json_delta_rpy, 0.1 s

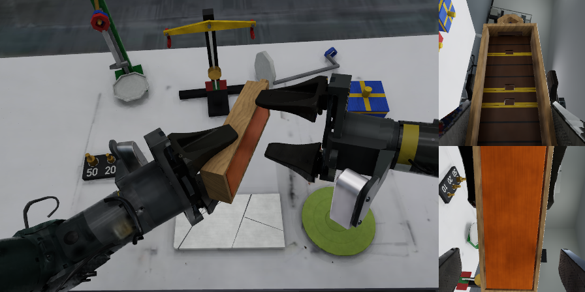R 240 -55 243, 37 92 -17, 16 11 98, 84. L 208 6 241, 53 -85 1, 16 11 98, 59. Camera 17 -2 569, 52 5 -85, -2 -100 -7

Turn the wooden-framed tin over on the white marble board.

{"right": {"position": {"x": 1.2, "y": 4.4, "z": -0.8}, "rotation": {"roll": 0.2, "pitch": 0.1, "yaw": 0.0}}, "left": {"grip": 0.50}}
